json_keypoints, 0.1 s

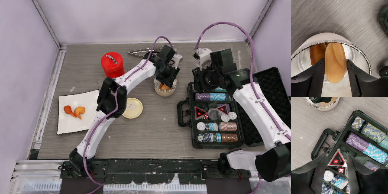R 299 -193 216, 58 32 -75, 48 -88 0, 35. L 424 -80 43, 27 -42 -87, -65 -75 16, 35. Camera -178 8 943, 50 3 -86, 0 -100 -3
{"right": {"points": [229.3, -231.1, 306.5, 285.5, -169.2, 216.2, 311.5, -217.4, 216.0]}, "left": {"points": [392.2, -29.5, 146.7, 406.4, -100.2, 46.9, 442.1, -59.0, 38.1]}}

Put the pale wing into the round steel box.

{"right": {"points": [229.3, -231.1, 306.4, 285.1, -168.7, 216.0, 311.6, -217.6, 215.8]}, "left": {"points": [392.2, -26.0, 143.8, 417.0, -85.9, 42.4, 429.9, -71.1, 38.7]}}
